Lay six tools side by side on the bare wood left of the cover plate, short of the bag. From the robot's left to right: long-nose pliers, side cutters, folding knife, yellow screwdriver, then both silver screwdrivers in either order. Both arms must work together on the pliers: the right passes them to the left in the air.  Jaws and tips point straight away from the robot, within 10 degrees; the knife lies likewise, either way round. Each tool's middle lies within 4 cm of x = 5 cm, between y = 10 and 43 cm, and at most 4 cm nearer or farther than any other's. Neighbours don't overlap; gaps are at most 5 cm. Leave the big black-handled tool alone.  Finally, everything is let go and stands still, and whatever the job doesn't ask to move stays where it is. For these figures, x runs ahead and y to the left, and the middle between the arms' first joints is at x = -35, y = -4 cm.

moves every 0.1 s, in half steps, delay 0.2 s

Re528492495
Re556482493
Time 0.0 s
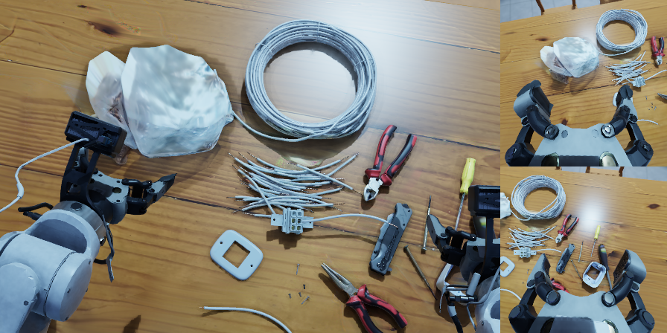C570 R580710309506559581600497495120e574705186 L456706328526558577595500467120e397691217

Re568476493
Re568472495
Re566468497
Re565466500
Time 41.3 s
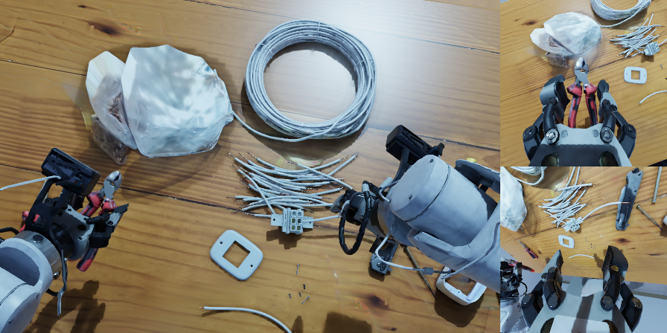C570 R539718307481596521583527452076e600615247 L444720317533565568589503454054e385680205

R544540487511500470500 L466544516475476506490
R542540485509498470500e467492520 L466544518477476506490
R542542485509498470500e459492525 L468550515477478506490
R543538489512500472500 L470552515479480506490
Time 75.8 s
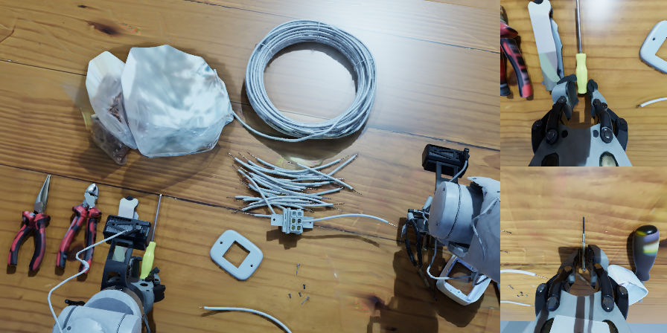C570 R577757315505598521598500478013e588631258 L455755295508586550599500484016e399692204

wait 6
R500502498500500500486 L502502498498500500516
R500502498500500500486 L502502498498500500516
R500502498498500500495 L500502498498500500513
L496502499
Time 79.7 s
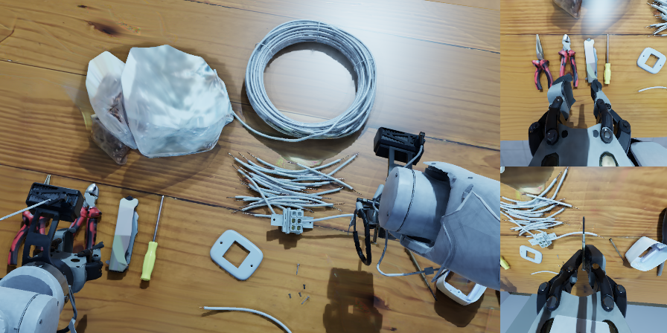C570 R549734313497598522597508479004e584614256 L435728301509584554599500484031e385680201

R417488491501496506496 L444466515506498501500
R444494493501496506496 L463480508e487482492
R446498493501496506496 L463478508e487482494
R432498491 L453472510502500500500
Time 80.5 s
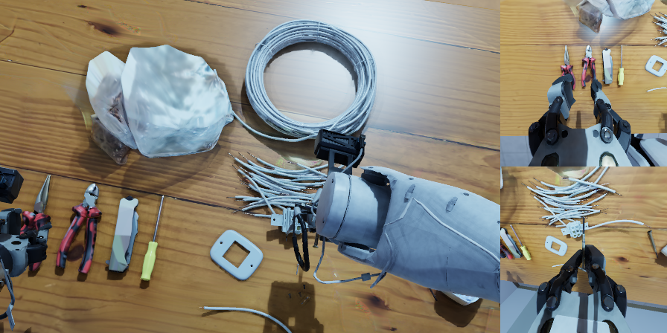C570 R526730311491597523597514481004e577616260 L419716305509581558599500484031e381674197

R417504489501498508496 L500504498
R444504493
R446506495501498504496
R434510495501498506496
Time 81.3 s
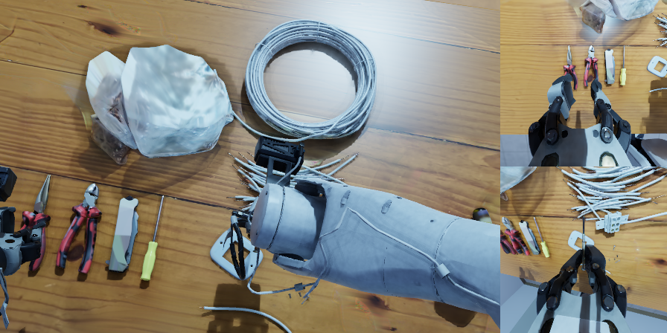C570 R502732309484596525596521482004e567623264 L417716305509581558599500485031e381674197

R419518489501498508496e446522507
R448514492
R450516494
R436520494501498506496
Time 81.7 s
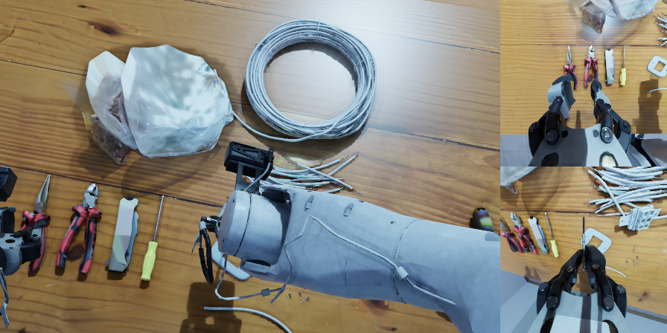C570 R491735308481595525596524483004e559627265 L417716305509581558599500485031e381674197

R421524487501498508496
R450518490
R450520490499498504496
R440530494501498506496
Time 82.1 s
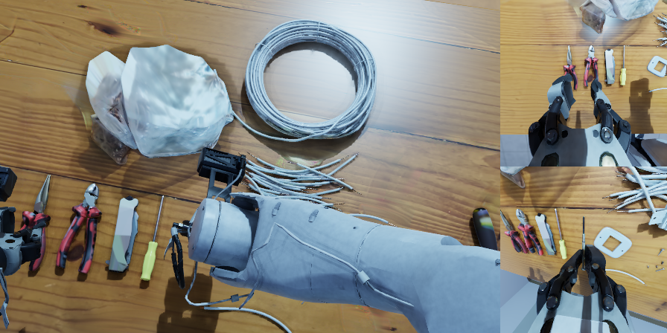C570 R480739307478594526595527484004e552632265 L417716305509581558599500485031e381674197

R433534489501498506496e463556494
R454526489e479546495
R472528492
R485534494
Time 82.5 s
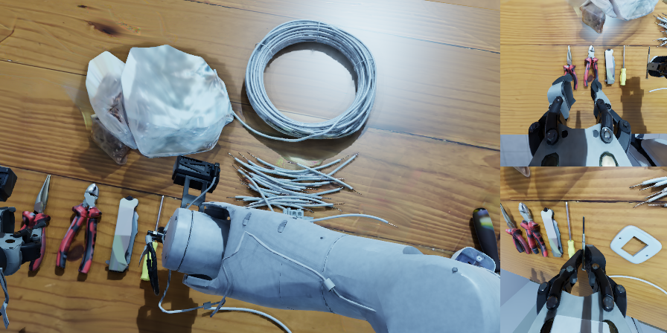C570 R470744307475593527594529485004e545640264 L417716305509581558599500485031e381674197

R491536495
R493532495
R493524495e501532496
R493520495e505532495
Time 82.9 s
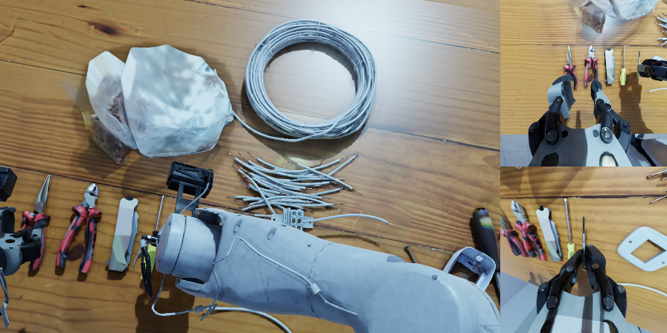C570 R467750307475593527594530484004e543646263 L417716305509581558599500485031e381674197

R493516493
R493516495
R493514497
R493516497
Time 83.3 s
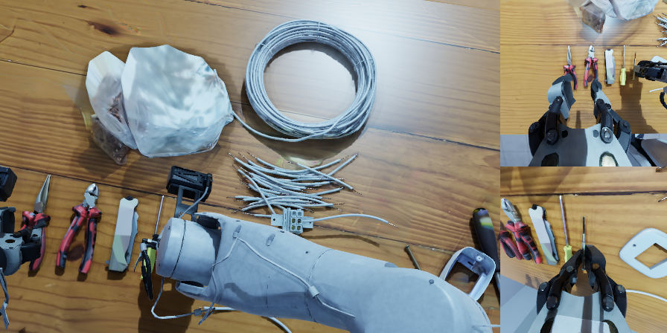C570 R467754306475593526594530484004e542651262 L417716305509581558599500485031e381674197

R495512495
R495506495e508514497
R495502497e508512499
R495500495
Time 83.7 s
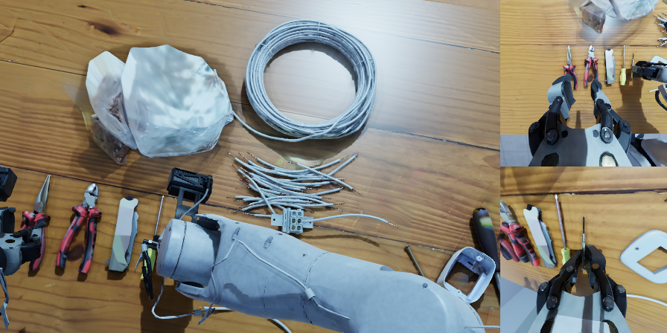C570 R467756306475593527594530485004e542652262 L417716305509581558599500485031e381674197

R495500497
R495500497
R496500499
hold
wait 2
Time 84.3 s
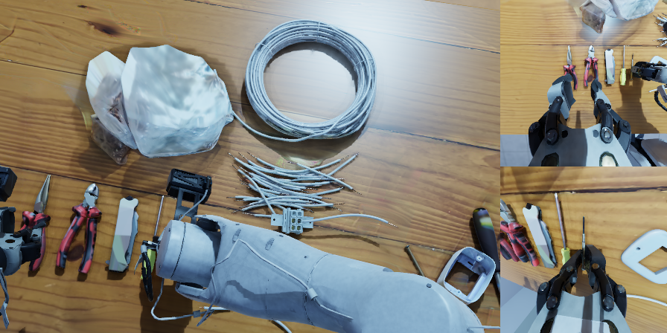C570 R466756306475593526594530484004e542654262 L417716305509581558599500485031e381674197

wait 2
R500500500500500502515
R500500500500500502515
R502500500500500500511
hold
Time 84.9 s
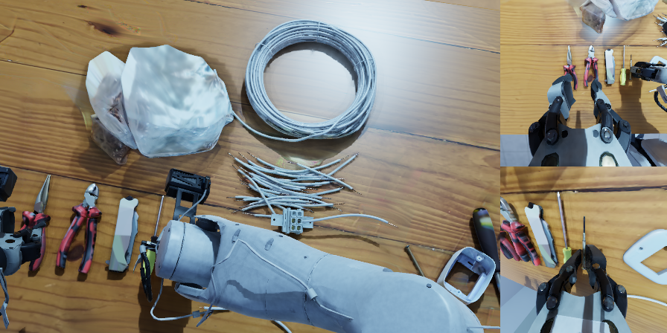C570 R466756306474593526594531485011e542654262 L417716305509581558599500485031e381674197

R504502499
R504502499
R504502499
R504474499
R504448499
R523424504500494498500
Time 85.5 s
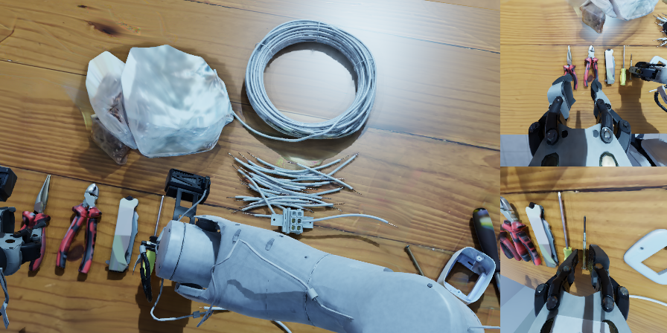C570 R466756306474593526594531485017e543653262 L417716305509581558599500485031e381674197

R547416502499490496500
R565436503499490494500
R565458501499490494500
R569470499499488492500
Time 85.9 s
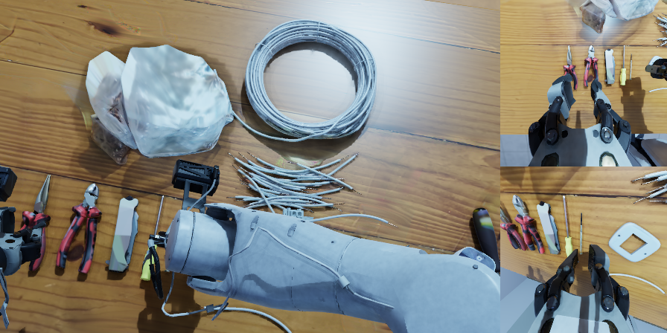C570 R473743305475594524595528488018e551643265 L417716305509581558599500485031e381674197

R571474499499488492500
R571476501499488492500
R571478501499488492500e529440493
R571478501499488492500e527442492
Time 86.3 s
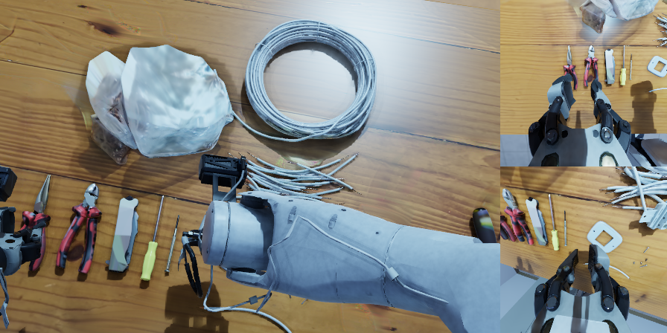C570 R487737304479596520597523496018e561633265 L417716305509581558599500485031e381674197

R577480500501488492500
R575484500499490492500
R575488498497490492500
R573490500499488492500
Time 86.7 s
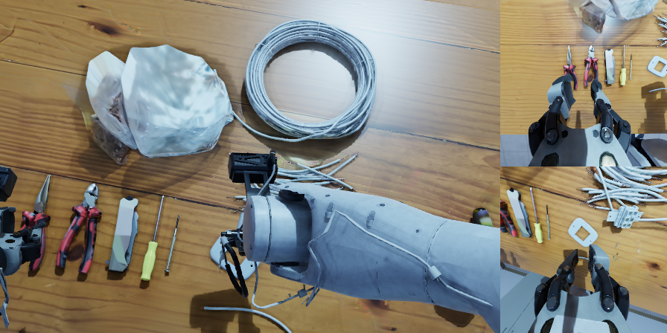C570 R499734303481597517598518504018e566624264 L417716305509581558599500485031e381674197

R575492498499488492500
R574494496497488492500
R575498498497488492500
R575498498497488494500
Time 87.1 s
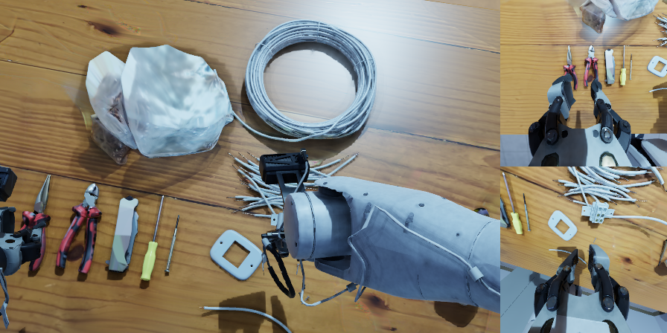C570 R516732302486598513598512514018e573617261 L417716305509581558599500485031e381674197

R574502496497488494500
R577506498497490492500
R574506496497490492500
R572508496497488492500
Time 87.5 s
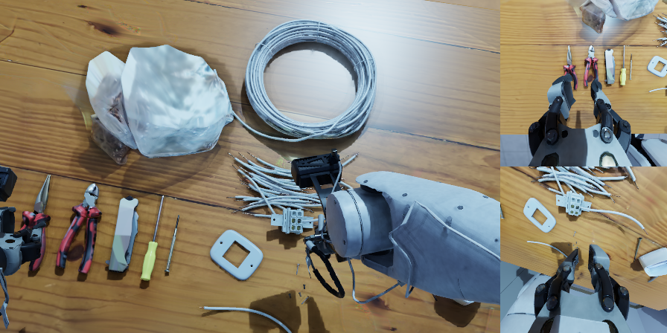C570 R531732301489599510597508523018e578613258 L417716305509581558599500485031e381674197

R572512496497488494500
R575514498497488494500
R575516500495490493500
R573518498495490493500
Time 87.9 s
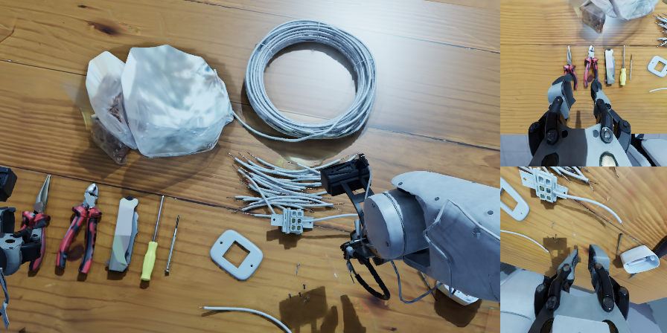C570 R543734300493600507595505531018e582612257 L417716305509581558599500485031e381674197

R567520499497490494500
R544514497497494496500
R534510498498496498500
R532510499498494498500
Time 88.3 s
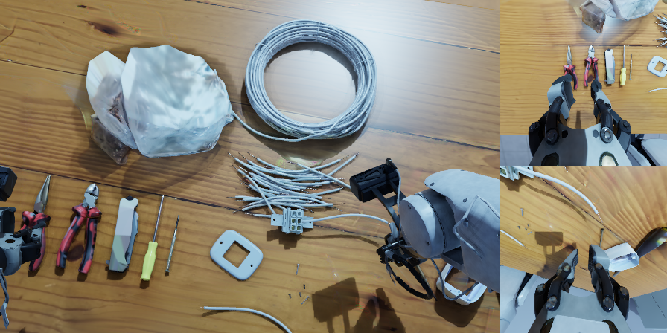C570 R559738299497600503592501539018e585613256 L417716305509581558599500485031e381674197

R536512498
R526510498498496498500
R522508500
R518506501500498498500
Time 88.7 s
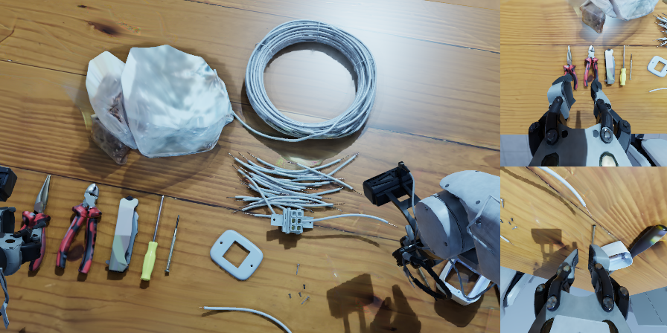C570 R564740299498600502591501542018e586614255 L417716305509581558599500485031e381674197

R516504499
R512504500500498498500
R514504500
R514506500498496500500
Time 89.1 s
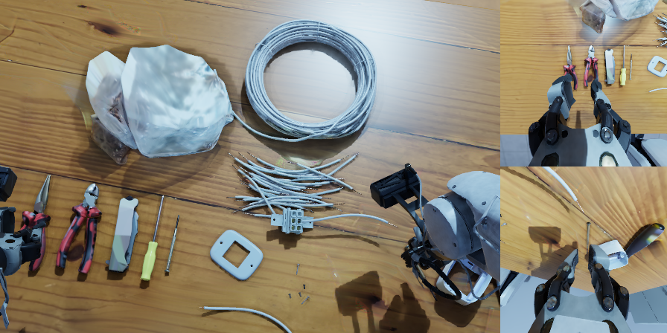C570 R568742299500600501590500544018e587615255 L417716305509581558599500485031e381674197

R510504500
R506502501
hold
hold
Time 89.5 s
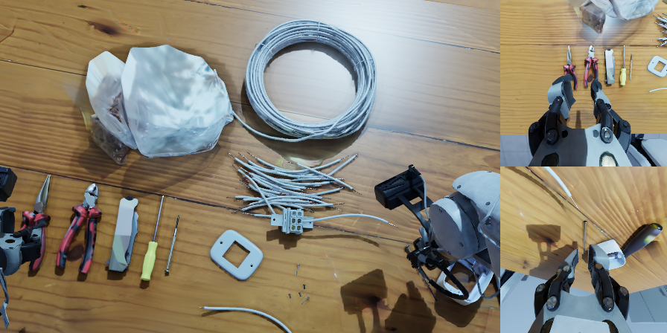C570 R570742299500600500589500545018e587616255 L417716305509581558599500485031e381674197

hold
R502524500500504498495
R504544497500506498495
R499538494
R500530498
R498528502
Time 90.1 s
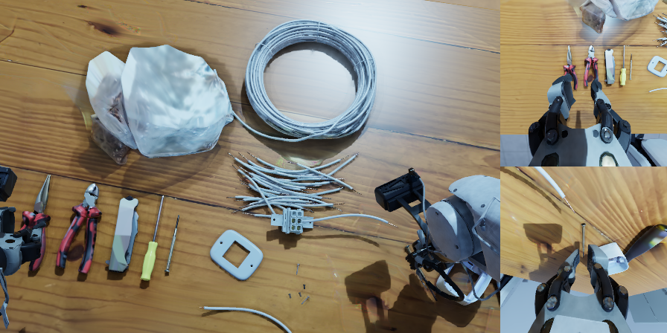C570 R571747298500600500590500543014e587619257 L417716305509581558599500485031e381674197

R498528500
R498522500
R498518500
R498516500
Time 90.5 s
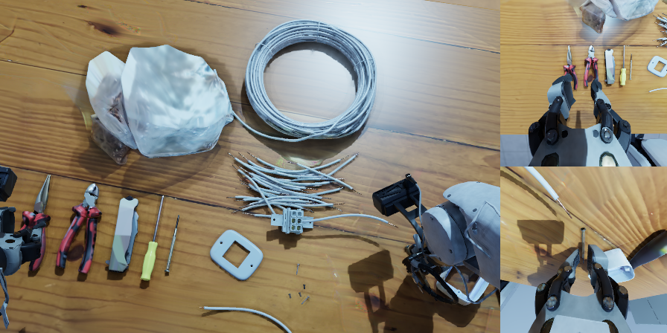C570 R571753298501600500590500543013e586624258 L417716305509581558599500485031e381674197

R498514500
R498510502
R498508502
R498506502
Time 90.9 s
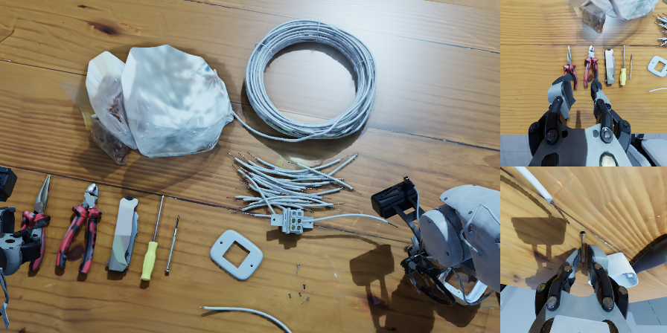C570 R571756298501600500590500543013e586626259 L417716305509581558599500485031e381674197

R498506500
R498506500
R498504500
R498504500
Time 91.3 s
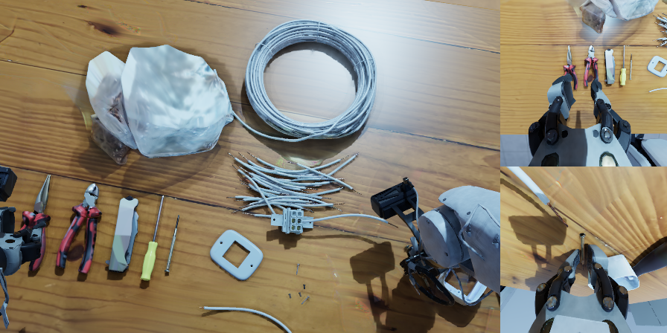C570 R571757298501600500590500543013e585627259 L417716305509581558599500485031e381674197

R498504500
R498504498
R498504498
R498504498
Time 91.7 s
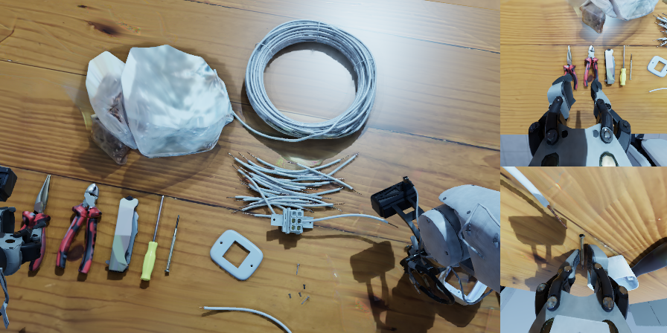C570 R571757299501600500590500543013e585627259 L417716305509581558599500485031e381674197

R498504498
R498504498
R498504498500502500486
R497504496500502500486
R495502497500500502495
R495502497
R495502497
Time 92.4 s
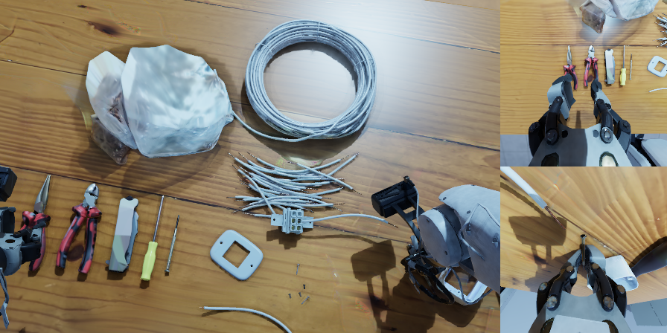C570 R571757299501600500591499542004e585627259 L417716305509581558599500485031e381674197

R495480497
R495458497
R498428502
R501410504
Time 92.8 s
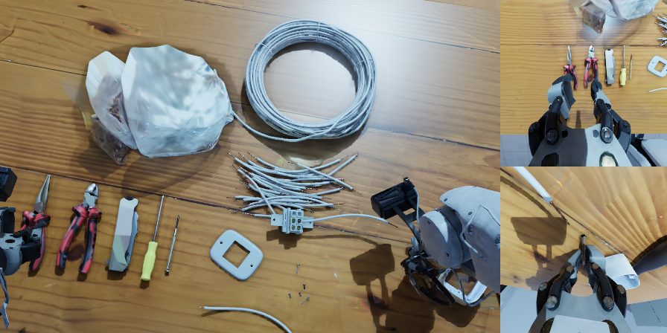C570 R571755298500600500591500542004e586625258 L417716305509581558599500485031e381674197

R499442506
R499478506
R498498498
hold
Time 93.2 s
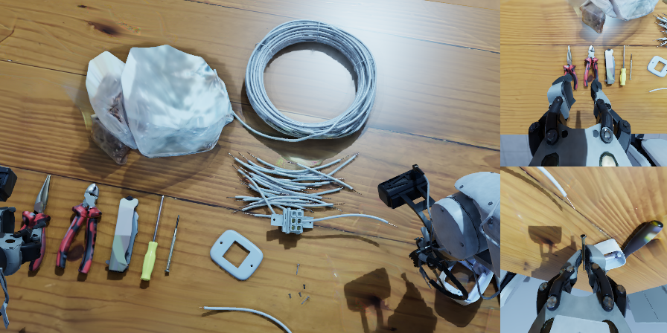C570 R571743299500600500591500542004e588616255 L417716305509581558599500485031e381674197

hold
R486490498500490500496
R473480498498480500496
R455472497496470503496
R443468499497464505496
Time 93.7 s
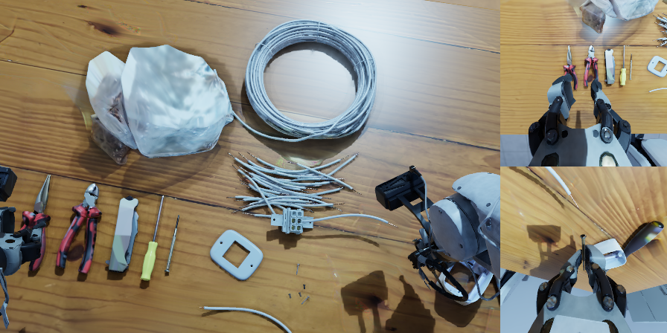C570 R570742298500600500589500546004e587614255 L417716305509581558599500485031e381674197

R439466500497460505496
R441466500498460502496
R441468500498460502496
R441470498497460505496
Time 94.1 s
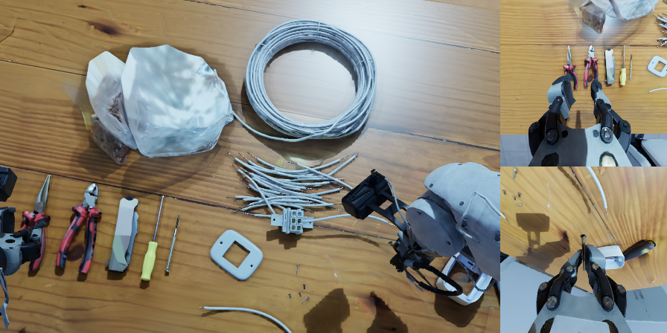C570 R559736297498600497574504568004e582610256 L417716305509581558599500485031e381674197

R443472499499460504496
R443474499501462504496
R439478500501462504496
R439480500499460504496
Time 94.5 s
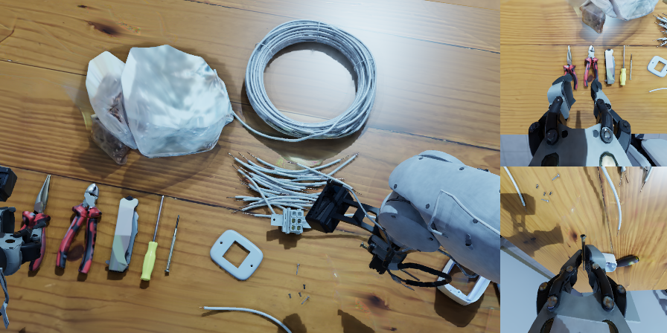C570 R548730296497600494551507586004e576607257 L417716305509581558599500485031e381674197

R439484502499460506496
R440484506501462506496
R442488503503462506496
R439492502503460506496
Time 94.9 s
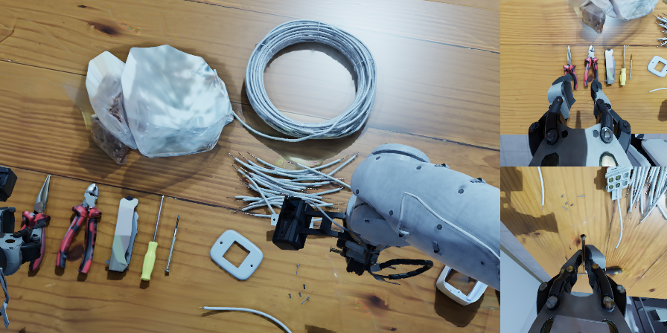C570 R537726296496600492525509597004e571606257 L417716305509581558599500485031e381674197

R441494500501460506496
R439496502501462508496
R439500502503462508496
R439504502503462508496
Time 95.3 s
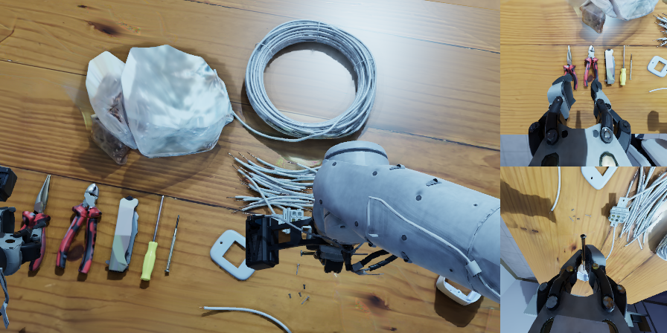C570 R525725296494600492496508600004e565606259 L417716305509581558599500485031e381674197

R439506500503462508496
R441508501505462507496
R439510502505462507496
R439512502505462507496
